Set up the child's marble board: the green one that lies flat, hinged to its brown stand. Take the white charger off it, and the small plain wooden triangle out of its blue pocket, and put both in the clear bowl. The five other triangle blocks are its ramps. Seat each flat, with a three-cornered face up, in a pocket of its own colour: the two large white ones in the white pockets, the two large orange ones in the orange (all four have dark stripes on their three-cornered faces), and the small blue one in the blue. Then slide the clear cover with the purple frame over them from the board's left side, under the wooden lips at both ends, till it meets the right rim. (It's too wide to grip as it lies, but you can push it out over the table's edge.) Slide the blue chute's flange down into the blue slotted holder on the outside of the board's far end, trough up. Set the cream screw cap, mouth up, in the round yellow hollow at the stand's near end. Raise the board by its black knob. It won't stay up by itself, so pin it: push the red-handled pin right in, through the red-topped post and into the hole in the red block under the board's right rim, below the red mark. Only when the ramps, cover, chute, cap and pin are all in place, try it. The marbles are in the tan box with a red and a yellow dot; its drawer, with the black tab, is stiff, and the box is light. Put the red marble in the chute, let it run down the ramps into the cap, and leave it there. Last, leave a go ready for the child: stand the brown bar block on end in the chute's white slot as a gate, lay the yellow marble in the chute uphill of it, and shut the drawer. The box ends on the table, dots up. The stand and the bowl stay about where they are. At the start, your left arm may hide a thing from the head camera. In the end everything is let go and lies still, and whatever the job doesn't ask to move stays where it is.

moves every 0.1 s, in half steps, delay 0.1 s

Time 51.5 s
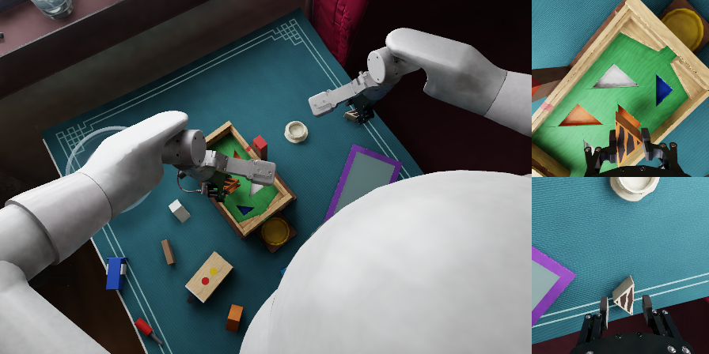C574 R553716352494600507465491593040e623631305 L475712306522598499488502401029e423600255

R521502521496506494500 L501506498
R515502514497506496500 L498506499
R512506508495504497500 L498506499502502501490
R513506506495504497500 L500506500
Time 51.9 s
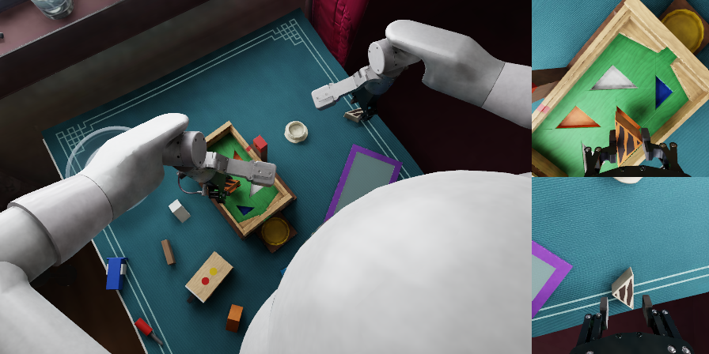C574 R557717355498600502468497595040e621629308 L475713306522598500488503401029e423602255

R511504510495504497500e493484514 L502506496
R512504508495504496500e494482517 L500506496
R510496516 L500506496
R503496508 L500504496
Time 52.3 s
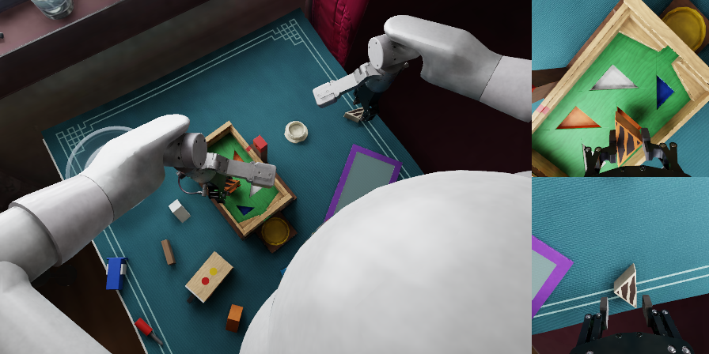C574 R559718355499600500470500595040e620628310 L475714305522598500488503401029e423602255

R504500502 L499502497
R504500502
R504500502
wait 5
L501502498
L503502499
L503506499
L502510501
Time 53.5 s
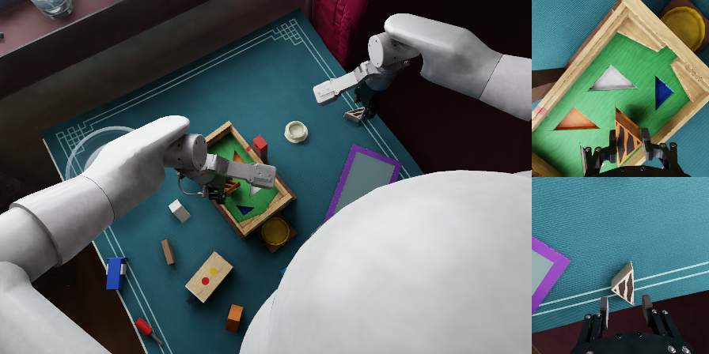C574 R559718356500600500471500596040e620628310 L476715305522598500488502401029e423602255

L499512502
L499510502
L499512502
L501514503
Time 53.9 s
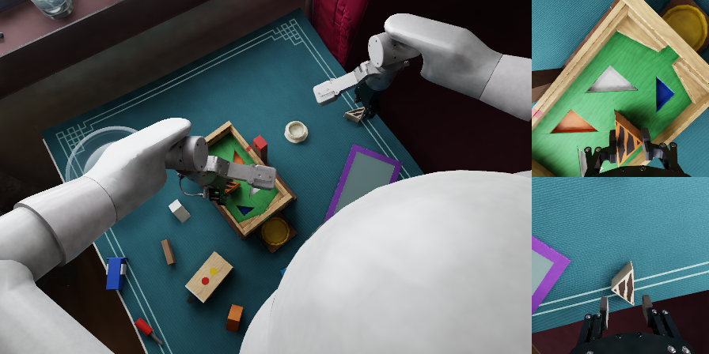C574 R559718356500600500471500596040e620628310 L475717305522598500488502401029e423604255

L502510501
hold
hold
hold
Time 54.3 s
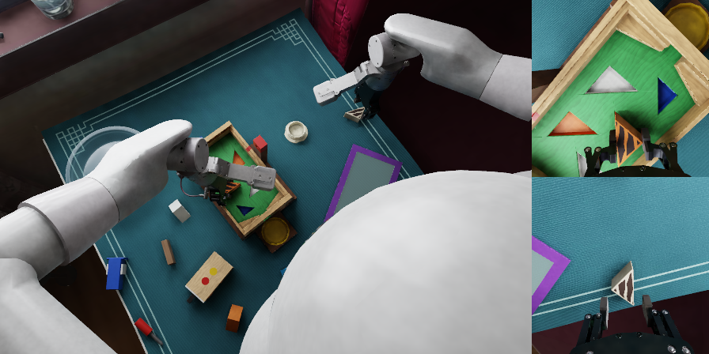C574 R559718356500600500471500596040e620628310 L476718305522598500488503401029e424605255

hold
R499516497500498500500 L499500502499500502514
R500534496 L499500502499500502510
R499546493 L500500500500500500507
R499548493
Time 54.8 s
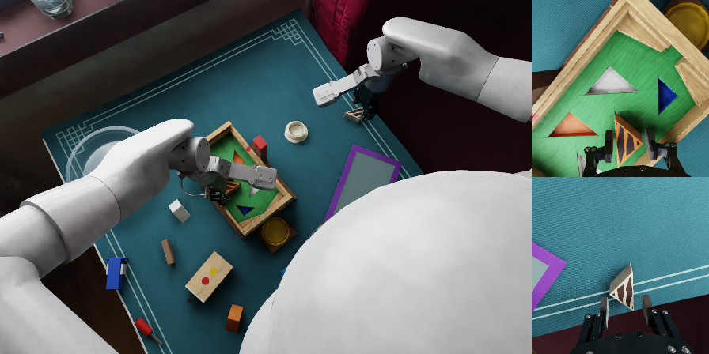C574 R559722356500600501470499595040e620629310 L476718305521598499487502401038e424604256

R498536495 L499478502
R498524495e492498507 L500454500
R497512496e496490509 L499444506
R500500504 L499448506
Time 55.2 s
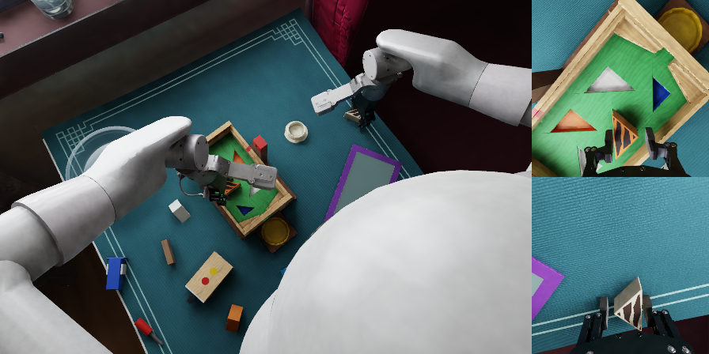C574 R559729355500600499470501595040e618631310 L476714304522598499487501401038e423602255

R500498504502498501480 L499470506e490492488
R500500500500498500480 L499488506e495502493
R498500499500498500487
R498500499500500500492
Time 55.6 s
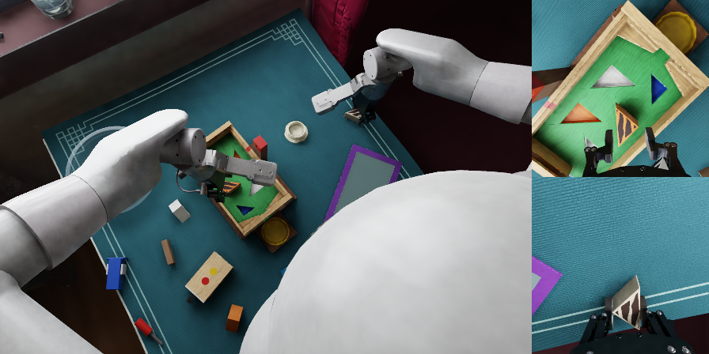C574 R559729356500600500469500595029e618630311 L475709305521598499487502401038e422600253

R498500499500500500492
R496500498500500500492
R496482498
R496468500
R498468504
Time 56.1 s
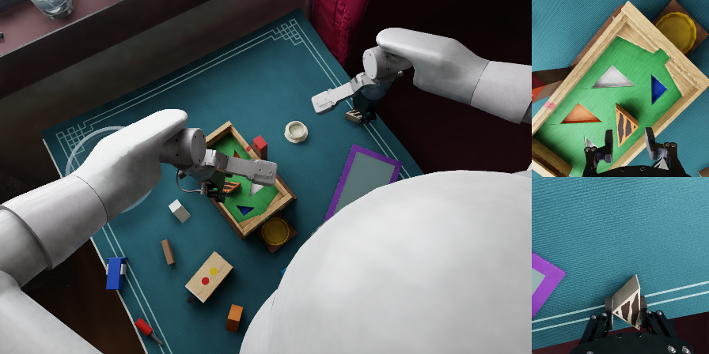C574 R559727355501600499470501595029e618630311 L476709305522598499488502401038e422600253

R496474503
R497476501
R496478503e504478506
R496482503e503478508
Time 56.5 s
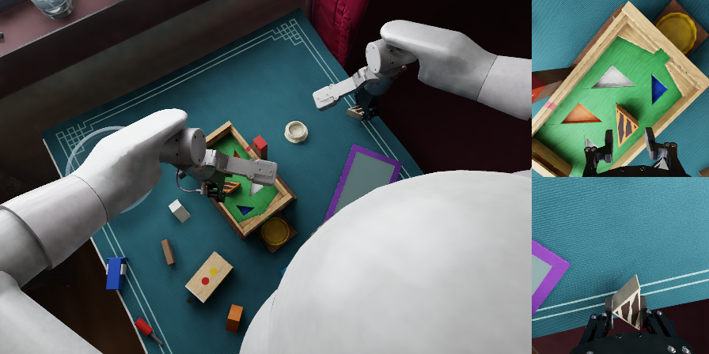C574 R559722355500600499470501595029e620627311 L476709305522598499488502401038e422600253

R497480505
R496482503
R497484501
R497488501
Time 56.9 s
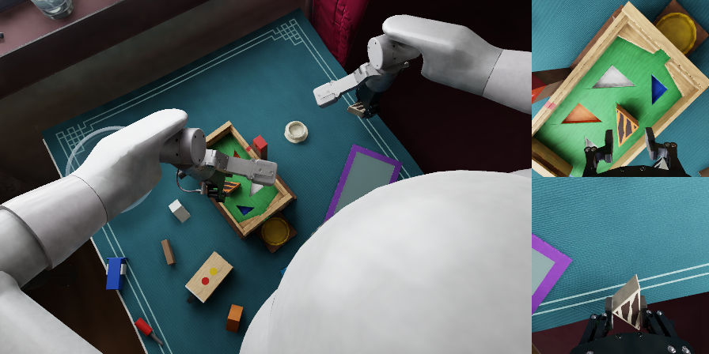C574 R559719355501600500470500595029e620624312 L476709305522598499488502401038e422600253

R497494501
R497498501
R497498501
R496498500
R496498500
R497498501
R496498500
R496498500
R496498500
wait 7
R484478488500492500490 L487500491502504505500
R469456476500484500490 L473502482505510512500
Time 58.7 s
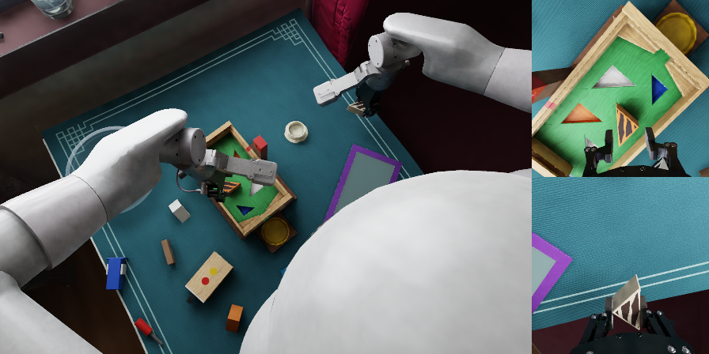C574 R558717355500600500468500595029e620623312 L475708305521598500487502401038e422599253

R463446475502480501490 L466504479506512514500
R478464487502488501490 L478502485503508508500
R472470484500488500490 L478502485503508508500
R464464473501482498490e489480517 L471504481505512512500
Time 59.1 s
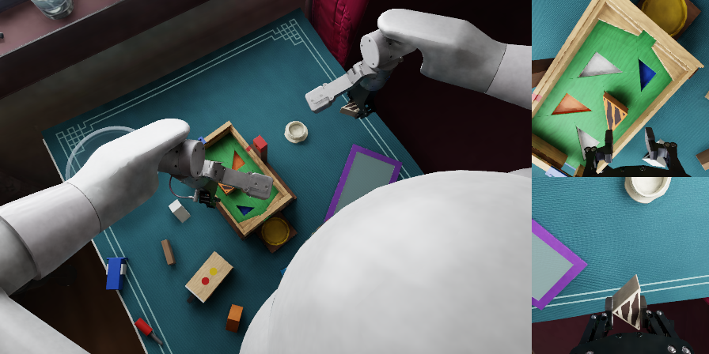C574 R552708350500600500458500591029e620621313 L470709302514599502480505402038e420596251

R450458466502476501490e485476522 L469504478506514514500
R469466487504484502490 L478502485503508508500e489504486
R464476482502484501490 L478502485503508508500e486508482
R454482466500478500490 L472506480505512512500
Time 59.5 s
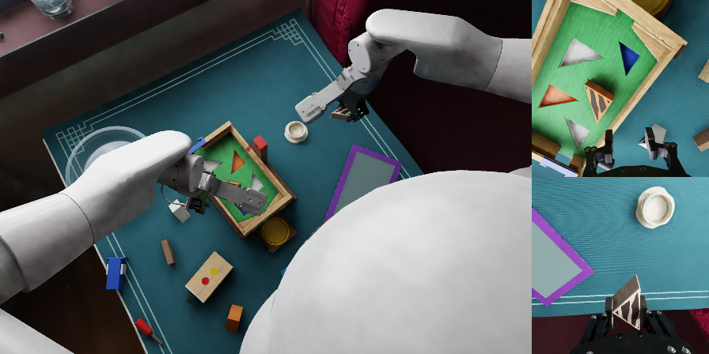C574 R544701345500600500447500585029e617619316 L464709299506600506472507404038e419594248

R443480461500474500490 L471506473505514513500
R443484461500472500490e463486531 L468504475505512513500
R440484464502472501490e458484531 L465504476506514514500e484504474
R444484468502474501490 L467504477506514514500e481510471
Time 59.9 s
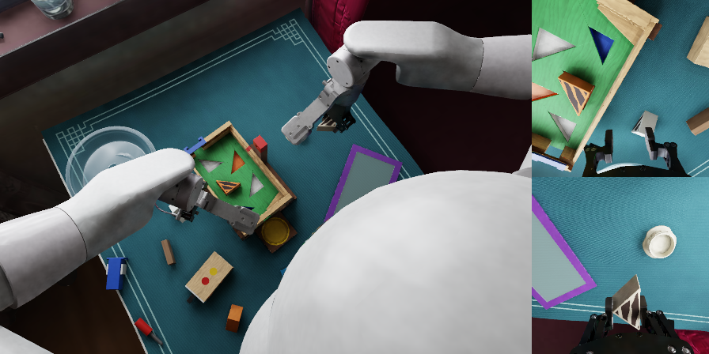C574 R534698336501600499432501574029e611618321 L458709295497599510461508408038e417593245

R443488466502474501490 L473506473504512511500
R442492460502472501490 L469506472505514513500
R445494462500472500490 L467504477505512513500
R445496462500472500490 L468504475505512513500e481516466
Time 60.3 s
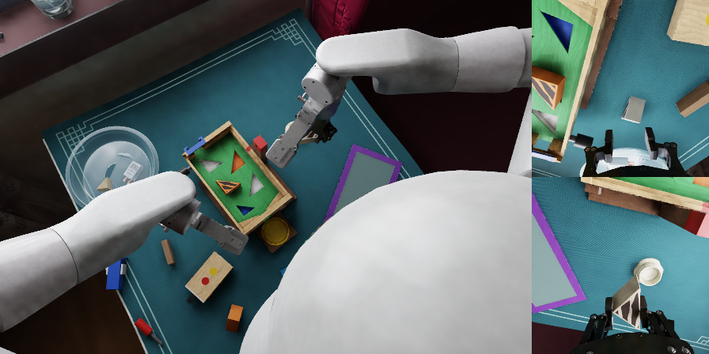C574 R523696328500600500420500560029e601617326 L451710290488598516452508413038e414593241

R442498463500472500490 L465502476506514514500e476522457
R445500462500474500490e440480522 L475508470505510509500
R447508463500476500490e437480520 L471506473504512511500
R444512468502474501490 L468504475505514513500
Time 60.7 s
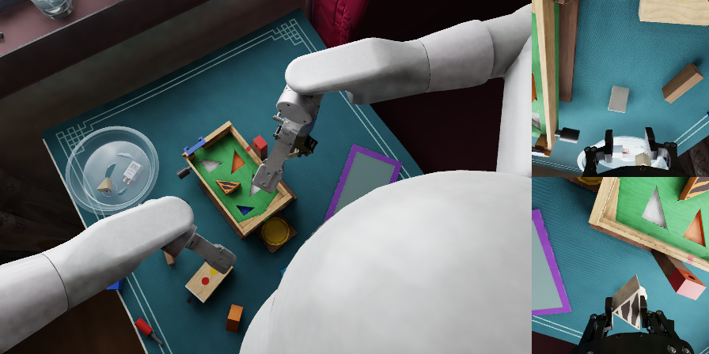C574 R511696320500600499410501544029e590615331 L445710286481596522443507418038e411595234

R446516465502474501490 L467504477506512514500e483522458
R450528465500476500490 L470504474505512513500e478532449
R455540465500478500490e430490506 L477510469502510510500
R462544468500480500490e433482505 L478508476502510510500
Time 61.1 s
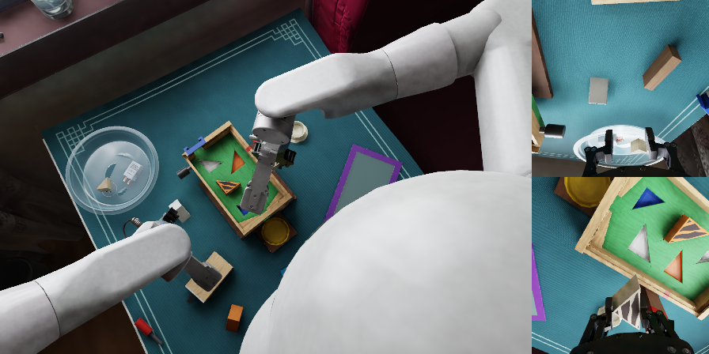C574 R501701312499600499404500527029e577615333 L438710283473592529434505425038e408598227

R470526483503484499490 L480506481503508508500e489520463
R480526490501490498490 L480502486504506506500e487526454
R487530491500494500490 L486506480502504505500
R494532490e471488499 L489504486502506505500
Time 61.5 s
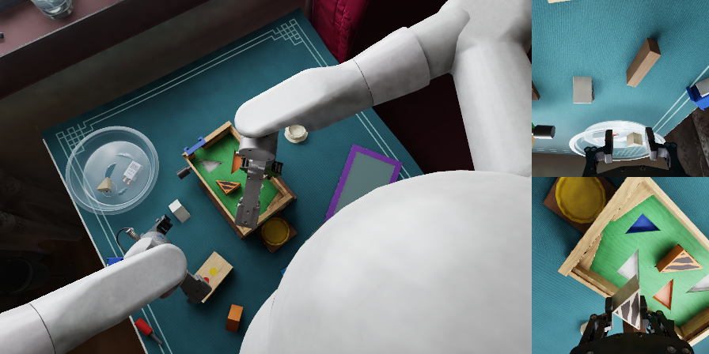C574 R495707309499600500402499518029e567614333 L433711280470589534430503429038e406600220

R497526492499496497490e471480499 L490506484500504504500e494522466
R495514506503496499490 L490504488500504504500e493528459
R493514501502498501490 L495506487
R497516496 L495504491499502502500
